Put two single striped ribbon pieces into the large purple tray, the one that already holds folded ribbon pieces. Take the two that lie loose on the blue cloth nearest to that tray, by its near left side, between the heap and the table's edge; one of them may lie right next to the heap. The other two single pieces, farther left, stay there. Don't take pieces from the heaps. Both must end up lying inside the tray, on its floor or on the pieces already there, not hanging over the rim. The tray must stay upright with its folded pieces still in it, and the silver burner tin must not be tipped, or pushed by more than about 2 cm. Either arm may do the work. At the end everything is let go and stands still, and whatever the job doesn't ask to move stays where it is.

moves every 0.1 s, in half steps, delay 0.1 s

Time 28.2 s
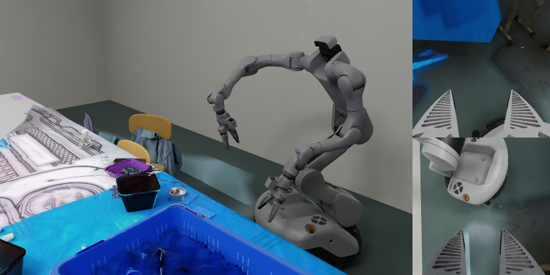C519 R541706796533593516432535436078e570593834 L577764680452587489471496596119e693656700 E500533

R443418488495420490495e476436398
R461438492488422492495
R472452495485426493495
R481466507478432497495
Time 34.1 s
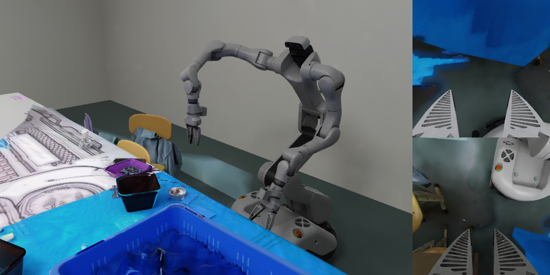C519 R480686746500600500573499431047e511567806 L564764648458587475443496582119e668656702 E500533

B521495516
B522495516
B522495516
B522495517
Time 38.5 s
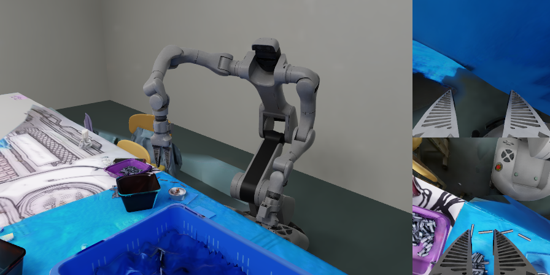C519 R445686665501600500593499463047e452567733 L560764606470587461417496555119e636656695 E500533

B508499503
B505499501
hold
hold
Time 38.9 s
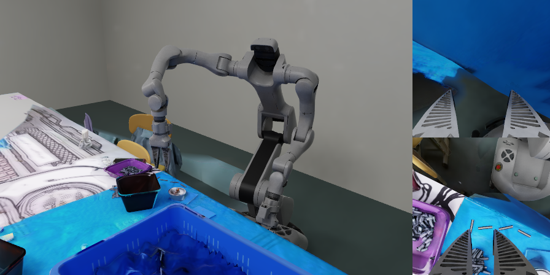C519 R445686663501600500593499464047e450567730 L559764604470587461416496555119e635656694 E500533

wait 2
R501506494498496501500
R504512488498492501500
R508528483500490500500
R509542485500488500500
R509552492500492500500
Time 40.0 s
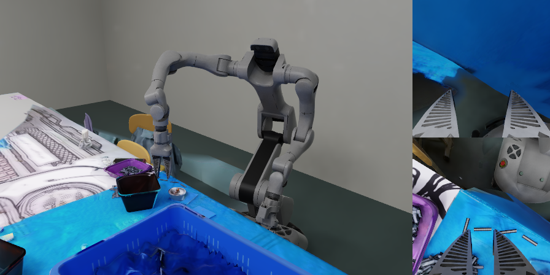C519 R446698659500600499596500472047e451573726 L559764604470587461416496555119e635656694 E500533

R502518499
R501512497
R502510499
R501506497
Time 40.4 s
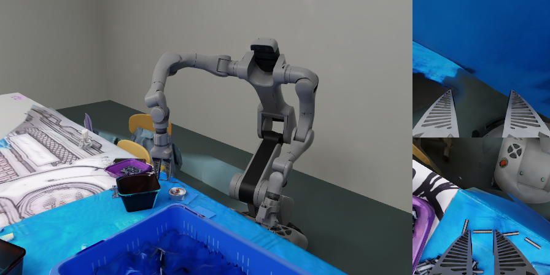C519 R446700659500600499596500472047e451574725 L559764604470587461416496555119e635656694 E500533

R502506499
R502506499
R500506500
R500504500500498500495
R502504499500498500495
R502504499502500499495
R500502500500500500495
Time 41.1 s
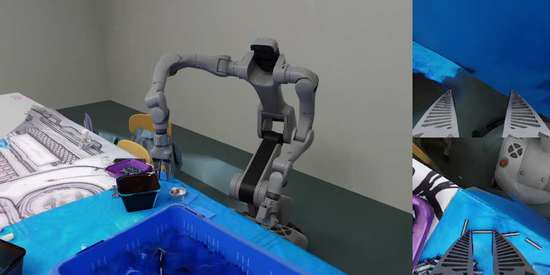C519 R446701659500600499596500473041e451575725 L559764604470587461416496555119e635656694 E500533

R500502500500500500495
R500500500500500500495
R498500501500500500495
R499500503500500500495
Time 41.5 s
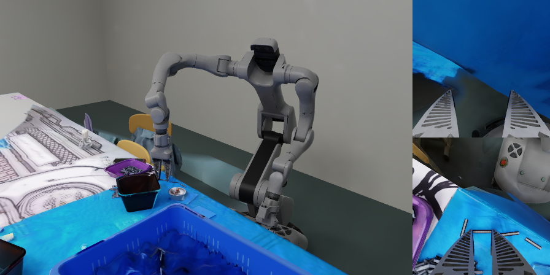C519 R446701659500600499596500473038e451575725 L559764604470587461416496555119e635656694 E500533

R501486502500500500509
R498472501
R496452500
R497438502
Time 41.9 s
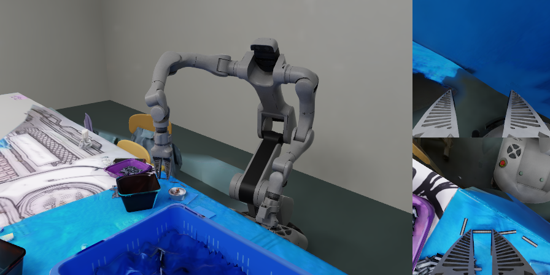C519 R446697659500600499596499473038e451573726 L559764604470587461416496555119e635656694 E500533

R497444502
R494458502
R495480503
R496492505
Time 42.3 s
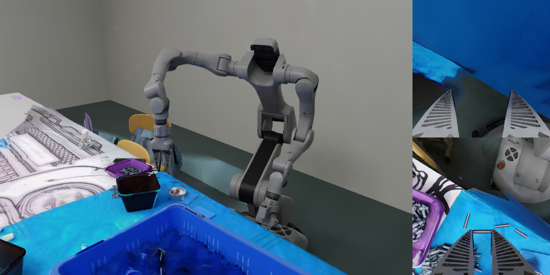C519 R446688658500600498596499473038e451569727 L559764604470587461416496555119e635656694 E500533

R497498507
R497498507
R497498507
R496498505
R498500504
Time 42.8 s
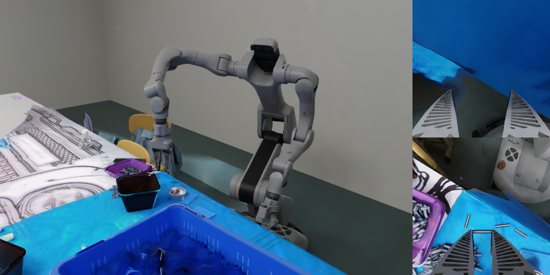C519 R446688659500600499596500473038e451568727 L559764604470587461416496555119e635656694 E500533

hold
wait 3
R477498512498514501500
R455498522497528502500
R427496527492540503500
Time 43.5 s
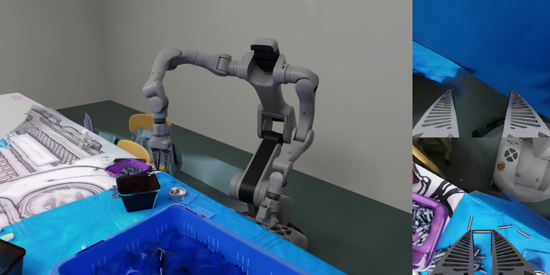C519 R444688661500600499594500467038e450568730 L559764604470587461416496555119e635656694 E500533

R408494535490548504500
R402496539489552505500
R400498537489552505500
R402502539490550504500
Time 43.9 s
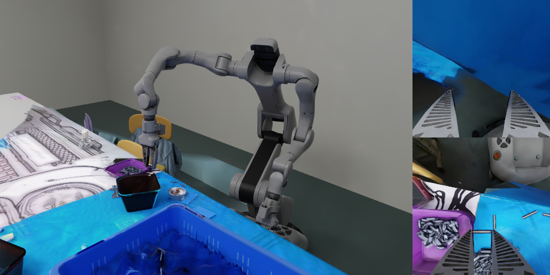C519 R426688669496600494578500438038e449570742 L559764604470587461416496555119e635656694 E500533

R402506539490550504500
R414518536490552504500e503532546
R428528532492552505500e502536541
R457538522493540504500
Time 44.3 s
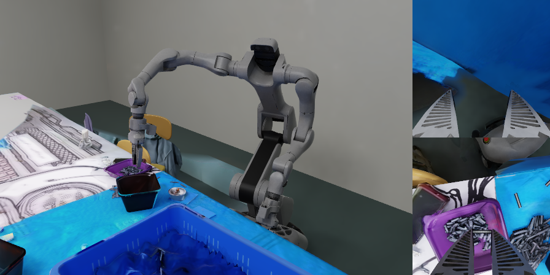C519 R408689677491599490552497414038e449574750 L559764604470587461416496555119e635656694 E500533

R479538511494528502500
R494524502497514499500
R498512501
hold
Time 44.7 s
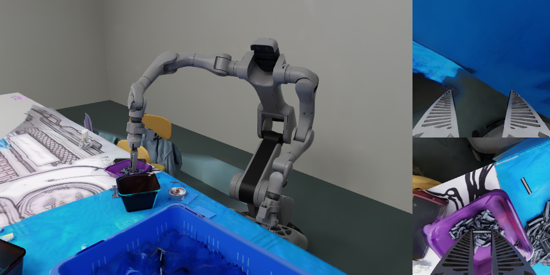C519 R404695680488599489537494407038e449578754 L559764604470587461416496555119e635656694 E500533

hold
hold
hold
hold
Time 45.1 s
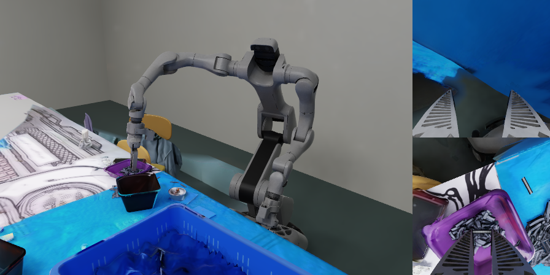C519 R404695680488599490537495407038e449578754 L559764604470587461416496555119e635656694 E500533

hold
hold
R500500500500500500517
R500500500500500500517
R500500500500500500510
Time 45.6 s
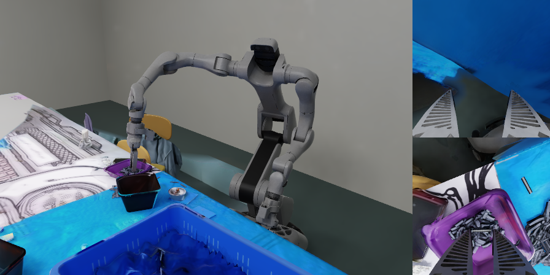C519 R404695679488599489537495407048e449578754 L559764604470587461416496555119e635656694 E500533

hold
hold
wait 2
R508482497501514497500
R513464494501528494500
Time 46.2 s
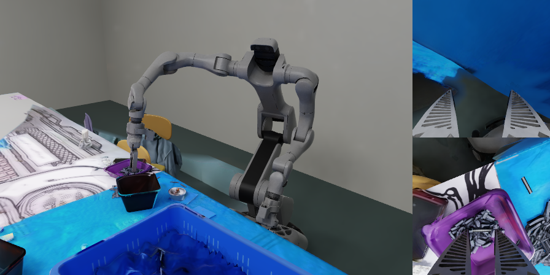C519 R405695680488599490535495406053e449578754 L559764604470587461416496555119e635656694 E500533

R531456478500540496495
R550458471501546494495
R563466465500548493495
R563476462500548493500
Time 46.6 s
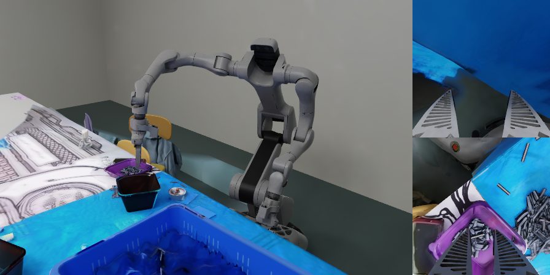C519 R414688677491600495505496400048e449576754 L559764604470587461416496555119e635656694 E500533

R566488463501548494500
R566496465501548494500
R562508475503548493500
R555518479505548492500e496492457
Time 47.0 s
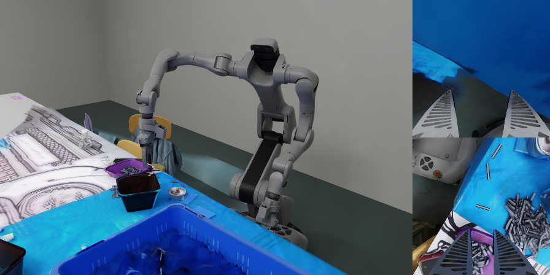C519 R427685669496600497470496405046e449574750 L559764604470587461416496555119e635656694 E500533

R538524485504536495500
R518524491502524499500
R510518496502512499500
R503510501
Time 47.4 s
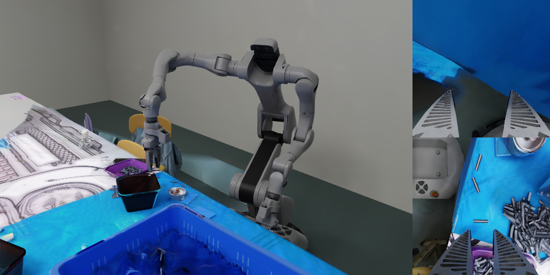C519 R435689666499600500448500415046e448574744 L559764604470587461416496555119e635656694 E500533

hold
hold
hold
R508514495
R516526492
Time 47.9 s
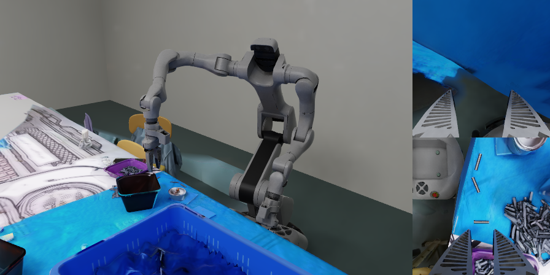C519 R435690666500600500447500415046e448575743 L559764604470587461416496555119e635656694 E500533

R516536495500502500500
R512542497
R506538498
R500530500
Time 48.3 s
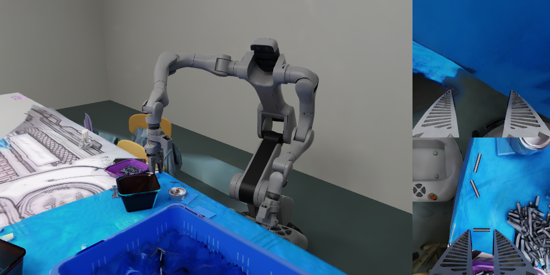C519 R438697665500600500447500416046e448577741 L559764604470587461416496555119e635656694 E500533

R500520500
R502512499
R502508496
R501506497
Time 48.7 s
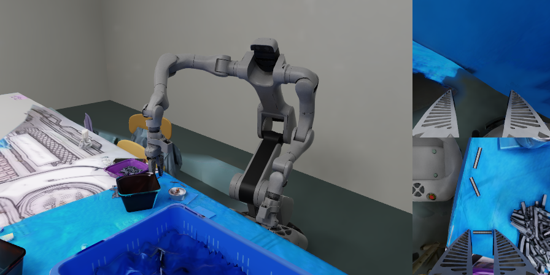C519 R437700665499600501446500416046e448579740 L559764604470587461416496555119e635656694 E500533

R501504497
hold
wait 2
R501502497497498499495
R501502497497498499495
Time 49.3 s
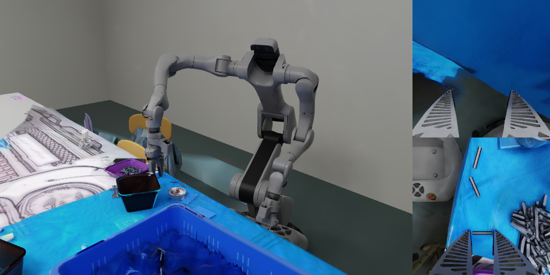C519 R437701665500600500446500416045e448579739 L559764604470587461416496555119e635656694 E500533

R500502500500500500495
R500502500500500500495
R500500500500500500495
R500500500500500500495
